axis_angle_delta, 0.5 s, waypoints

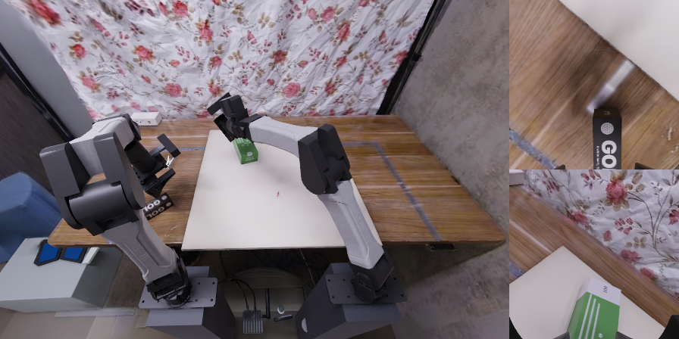R 538 109 147, 86 28 -43, 46 -79 40, 49. L 285 385 101, 18 -11 -98, -75 -65 -7, 74. Camera -149 37 634, 69 0 -72, -2 -100 -2

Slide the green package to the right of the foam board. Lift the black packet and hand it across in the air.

right position: -0.6 -0.2 -3.2; rotation: -0.79 0.61 0.06 5.0; gripper: 5.0
left position: -1.2 -0.3 -1.2; rotation: -0.29 0.95 0.09 4.0
